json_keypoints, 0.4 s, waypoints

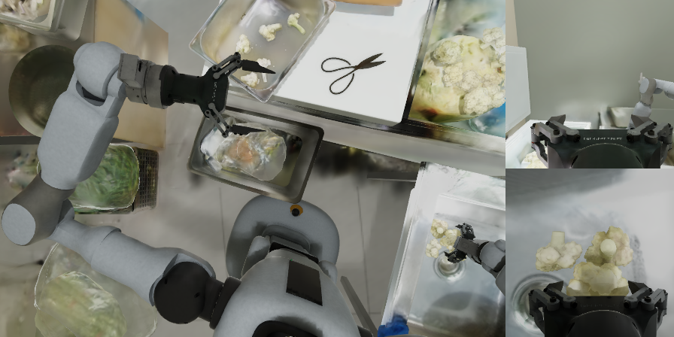R 256 -546 -273, 0 0 -100, 100 -6 0, 99. L 395 172 452, 18 -98 -9, -98 -18 0, 102. Camera 285 103 1019, -2 11 -99, 33 -94 -11
{"right": {"points": [255.3, -545.9, -152.8, 196.1, -542.8, -273.0, 315.3, -549.6, -272.7]}, "left": {"points": [373.8, 289.7, 463.2, 335.2, 161.2, 452.2, 455.0, 183.0, 452.1]}}

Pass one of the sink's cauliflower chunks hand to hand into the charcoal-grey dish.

{"right": {"points": [256.7, -546.0, -153.2, 209.9, -543.6, -273.3, 304.0, -549.0, -273.1]}, "left": {"points": [373.8, 289.8, 462.9, 335.0, 161.4, 452.0, 454.8, 182.9, 451.9]}}
